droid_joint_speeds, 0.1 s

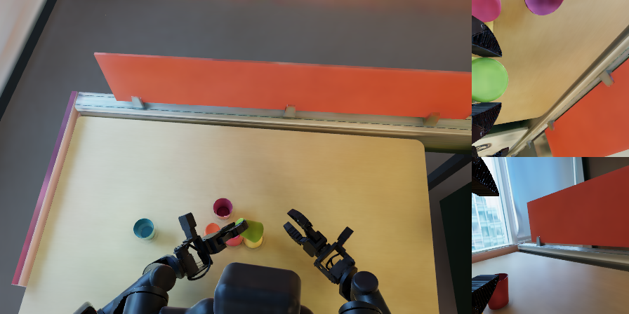R joints 17 -36 14 -97 -115 28 16, 385 -123 212, 70 71 -12, -17 0 -98, 95. L joints 15 44 -31 -121 87 9 13, 345 40 208, 62 -64 -45, -3 -59 81, 58. Camera 16 43 1495, 41 2 -91, 7 -100 1

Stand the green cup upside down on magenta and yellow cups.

[0.03, -0.07, -0.04, 0.04, -0.03, 0.06, 0.07, 0.10, 0.02, 0.15, -0.16, -0.35, -0.56, 0.07, 0.57, 0.57]
